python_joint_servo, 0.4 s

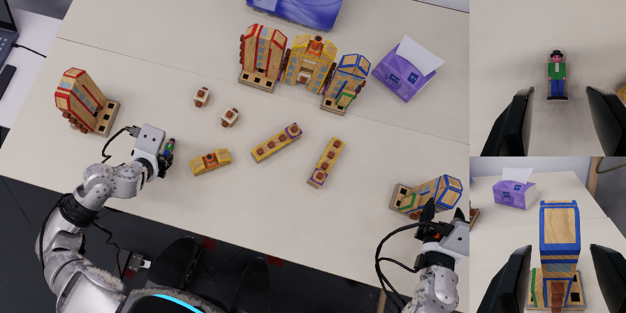R joints -22 -53 -11 17 43 27 18, 408 -347 153, 96 3 -28, 3 -100 -1, 49. L joints -11 50 2 -19 -93 61 51, 291 240 53, 62 6 -78, 9 -100 -1, 43. Camera 137 -22 857, 26 12 -96, 43 -90 0
right.servo_j([-0.380, -0.922, -0.188, 0.294, 0.746, 0.477, 0.308])
right.gripper.move(0.049)
left.servo_j([-0.196, 0.876, 0.033, -0.338, -1.624, 1.072, 0.895])
left.gripper.move(0.043)

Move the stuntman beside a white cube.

right.servo_j([-0.266, -0.878, -0.241, -0.011, 0.830, 0.609, 0.094])
right.gripper.move(0.056)
left.servo_j([-0.259, 0.831, -0.060, -0.204, -1.397, 1.024, 0.712])
left.gripper.move(0.042)
